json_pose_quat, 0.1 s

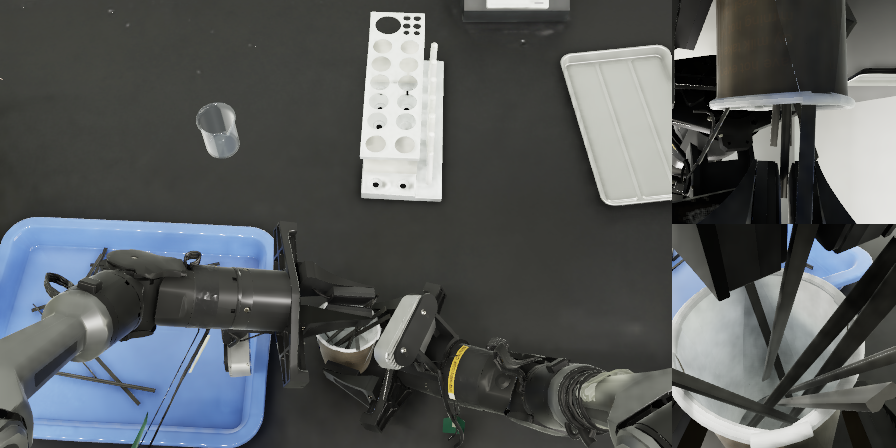R 311 22 44, 37 83 -41, 91 -41 -2, 54. L 318 13 130, 12 -91 -40, 99 12 2, 3. Camera 5 -3 862, 48 5 -87, 4 -100 -4
{"right": {"position": [0.311, 0.022, 0.044], "rotation": [0.301, -0.708, -0.450, -0.454], "gripper": 0.054}, "left": {"position": [0.318, 0.013, 0.130], "rotation": [0.418, 0.559, 0.623, -0.355], "gripper": 0.003}}

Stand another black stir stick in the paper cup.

{"left": {"position": [0.317, 0.010, 0.136], "rotation": [0.426, 0.539, 0.618, -0.381], "gripper": 0.001}}
